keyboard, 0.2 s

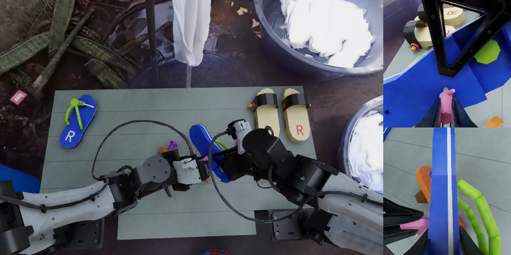R 88 641 130, -60 74 31, 79 49 37, 20. L 39 651 121, 80 44 40, 30 28 -91, 10. Camera 883, 2 95 31, 100 -2 0

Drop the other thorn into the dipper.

R> f1 s1 x20 L> a3 r2 s2 x10
